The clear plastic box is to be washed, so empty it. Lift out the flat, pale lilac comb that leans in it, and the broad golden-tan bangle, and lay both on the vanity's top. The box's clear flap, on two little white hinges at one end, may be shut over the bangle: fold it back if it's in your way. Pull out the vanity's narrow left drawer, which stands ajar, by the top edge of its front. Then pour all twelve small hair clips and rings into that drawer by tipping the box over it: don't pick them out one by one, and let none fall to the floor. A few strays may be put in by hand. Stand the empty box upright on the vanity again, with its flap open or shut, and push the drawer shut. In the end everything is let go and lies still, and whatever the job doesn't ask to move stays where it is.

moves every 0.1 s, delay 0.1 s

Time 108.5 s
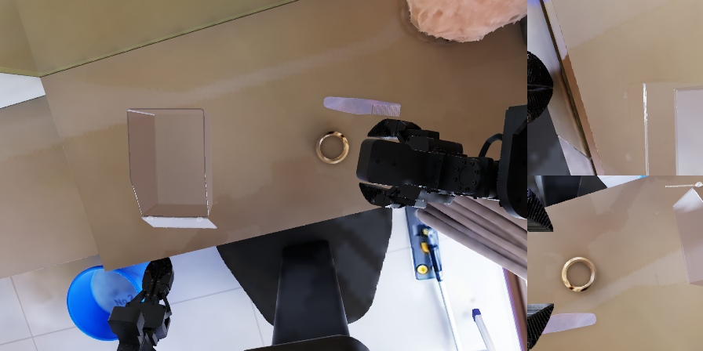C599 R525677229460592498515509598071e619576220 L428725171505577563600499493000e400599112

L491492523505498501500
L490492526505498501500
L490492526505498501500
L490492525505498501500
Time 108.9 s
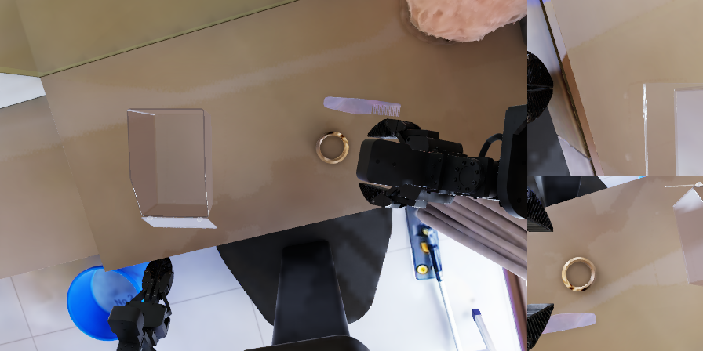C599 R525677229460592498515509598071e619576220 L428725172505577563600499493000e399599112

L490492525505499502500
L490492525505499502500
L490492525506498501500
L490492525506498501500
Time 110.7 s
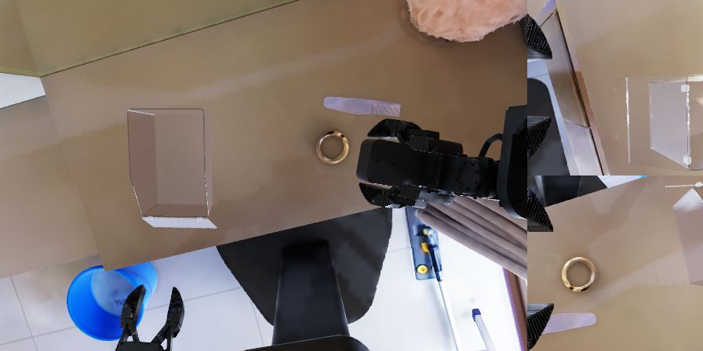C599 R525677229460592498515509598071e619576220 L430707162503575567600500495058e394586110

hold
hold
hold
hold
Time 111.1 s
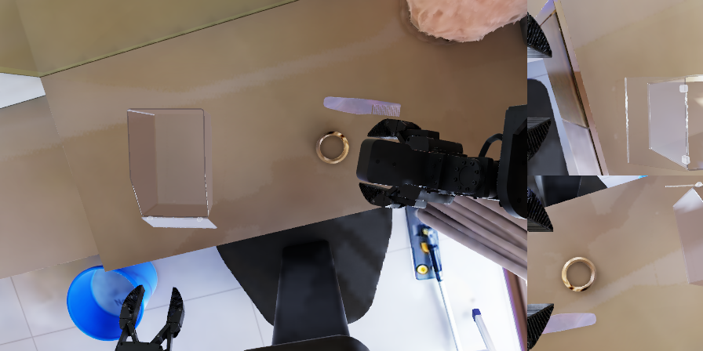C599 R525677229460592498515509598071e619576220 L430707162503574567600501495060e394586110

hold
hold
hold
hold
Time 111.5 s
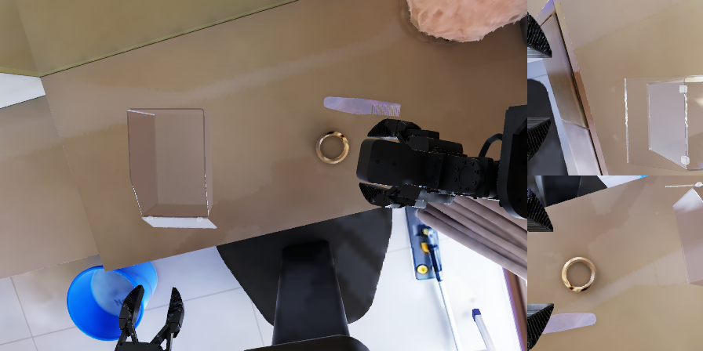C599 R525677229460592498515509598071e619576220 L430707162503574567600501495060e394586110

hold
hold
hold
hold
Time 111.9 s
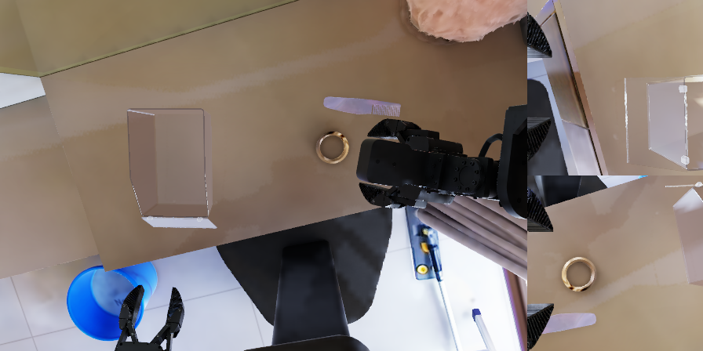C599 R525677229460592498515509598071e619576220 L430707162503574567600501495060e394586110

hold
hold
hold
hold
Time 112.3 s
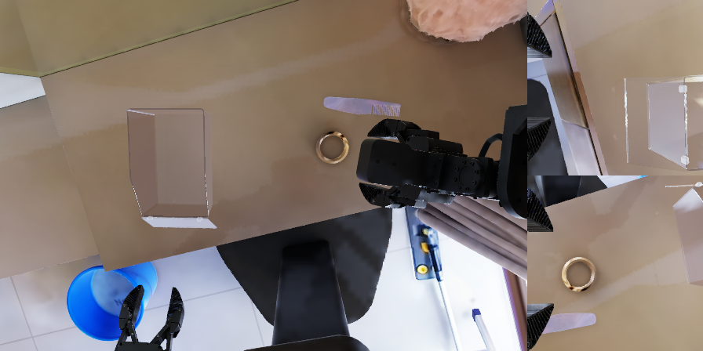C599 R525677229460592498515509598071e619576220 L430707162503574567600501495060e394586110

done
